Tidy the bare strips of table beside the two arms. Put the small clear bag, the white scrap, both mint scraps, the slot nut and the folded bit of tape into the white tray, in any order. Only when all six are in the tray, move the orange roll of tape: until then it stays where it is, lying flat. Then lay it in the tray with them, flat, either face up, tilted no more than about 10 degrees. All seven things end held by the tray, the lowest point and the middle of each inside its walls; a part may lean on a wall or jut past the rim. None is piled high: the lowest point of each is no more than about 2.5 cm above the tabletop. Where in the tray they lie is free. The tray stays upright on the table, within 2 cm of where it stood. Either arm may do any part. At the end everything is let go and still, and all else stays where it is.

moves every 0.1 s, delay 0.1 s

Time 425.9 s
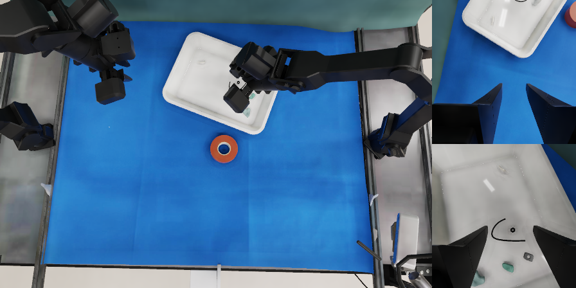C578 R516687334456583535554494584066 L449665328537593504517497402034

R491474454500463493507
R490486448499460494508
R491492449500460495500
R491497450500460496508
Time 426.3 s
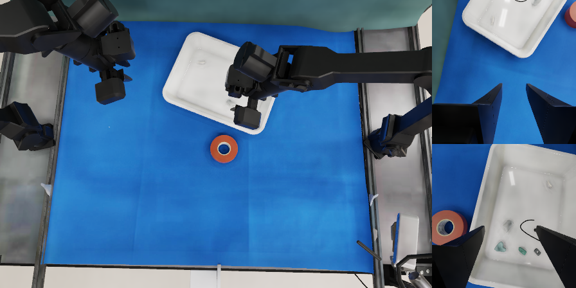C578 R513679314451587509504492600078 L449665328537593504517497402034

R491500449500460497505
R491503449498465498507
R492504450498469499500
R493509460498480499500
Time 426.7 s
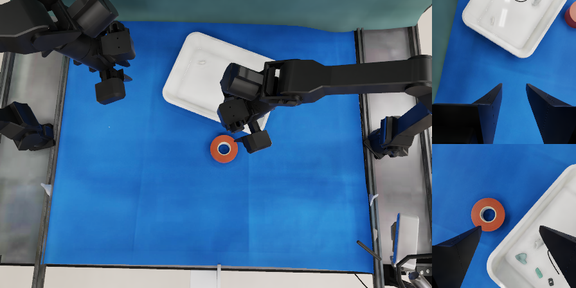C578 R511680294456588483455495589086 L449665328537593504517497402034

R494511468498488499500
R497513483499495499500
R499512493
R501508499
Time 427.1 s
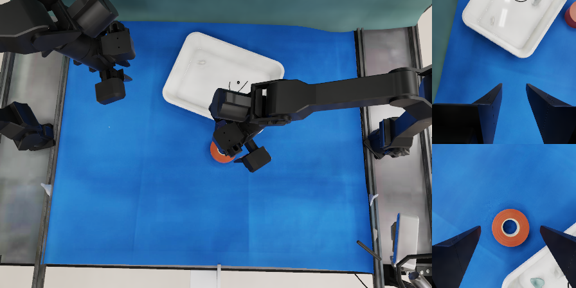C578 R510685285459588477445497584086 L449665328537593504517497402034

R501503500
hold
hold
R499504501
R498509502
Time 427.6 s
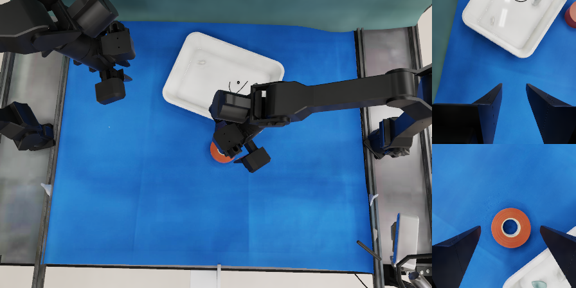C578 R510686285459588477445497584086 L449665328537593504517497402034

R498518501
R499523501
R500522501
R501518501
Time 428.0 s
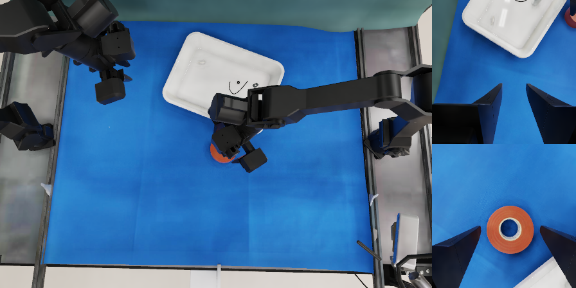C578 R510694286459588477446497584086 L449665328537593504517497402034

R500511500
R500508500
R501506500499500500495
R502504500499501499495
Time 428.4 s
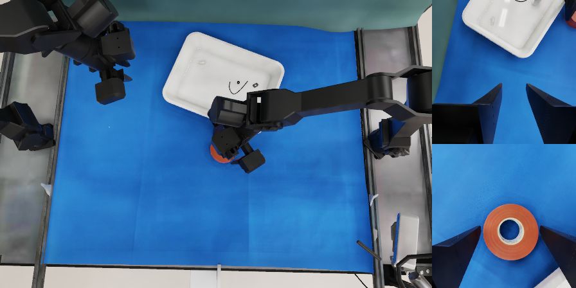C578 R509696286457587476445496584083 L449665328537593504517497402034

R502504501500501499490
R501502500500500499490
R502503500500500499490
R501502500500500499490
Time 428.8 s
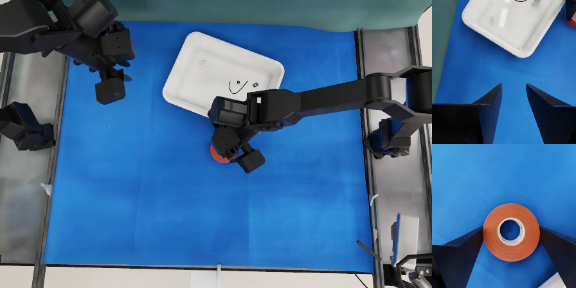C578 R509697286458587476445497584073 L449665328537593504517497402034

R502502501500500499490
R501501500500500500490
R501497501500500500505
R501493501
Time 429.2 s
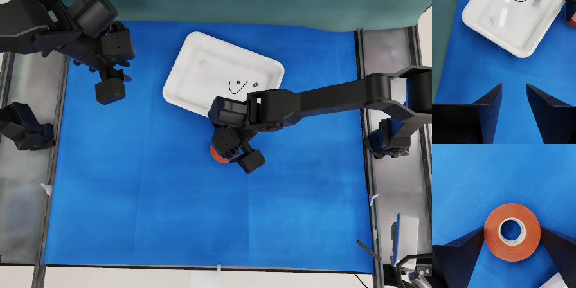C578 R509697286458587476445497584071 L449665328537593504517497402034

R500483501
R499473501
R499466505
R499466510
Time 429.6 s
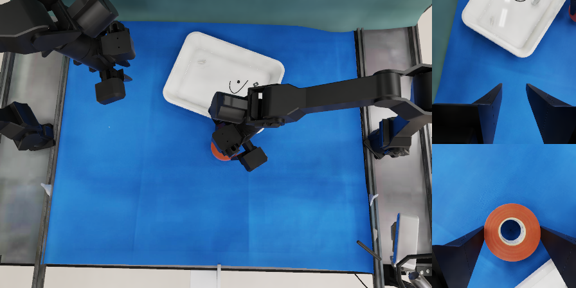C578 R510688287459588476446497584072 L449665328537593504517497402034

R499475512
R499484510
R499493505
R499496501
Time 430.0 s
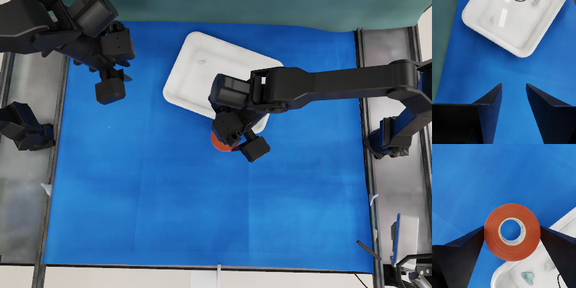C578 R509682291459588477446497584072 L449665328537593504517497402034

R499498499
R499498499
R499498499
R499498499
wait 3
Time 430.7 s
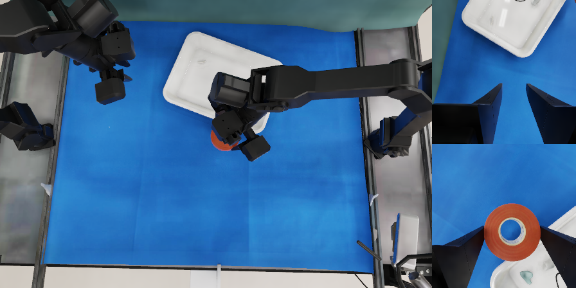C578 R509681291459588476446497584072 L449665328537593504517497402034

hold
R499499506501501500500
R497497512
R492493526501504500500
R489492537501506500500
R485494550501510500500
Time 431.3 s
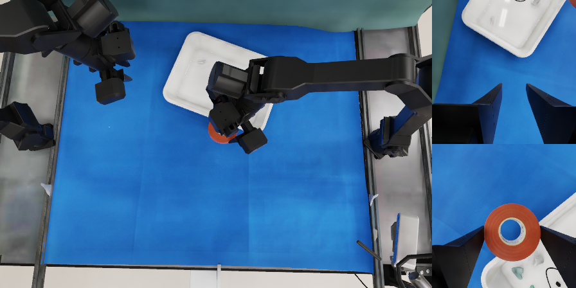C578 R506679300457588479450496587072 L449665328537593504517497402034

R482496559500512500500
R482502562500513500500
R482508560500513500500
R486522545499510500500
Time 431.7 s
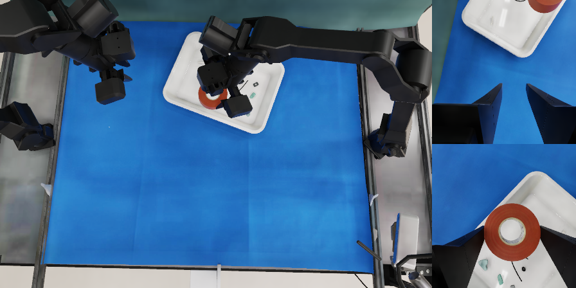C578 R499680324454588487466496594072 L449665328537593504517497402034

R490531532499507500500
R495533515499504499500
R499530506
R500521500
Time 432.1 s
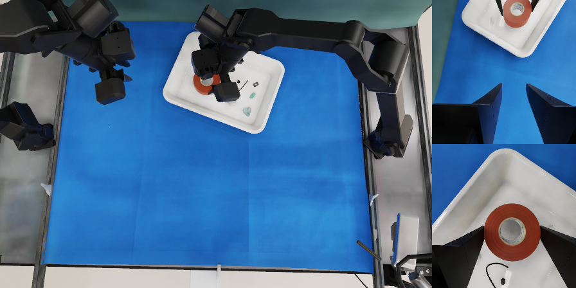C578 R496692332454588489472497596072 L449665328537593504517497402034

R500515500
R500507500500500500515
R500504500500500500515
R500502500500500500509
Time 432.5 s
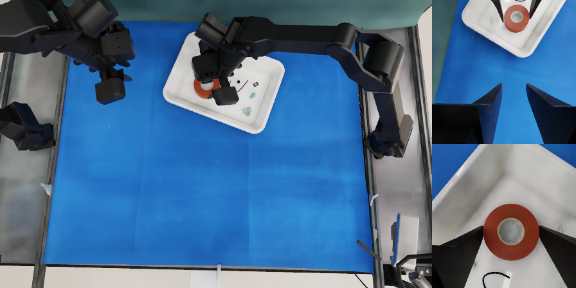C578 R496696332454588489472497596089 L449665328537593504517497402034

hold
hold
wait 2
R501494500
R501488500
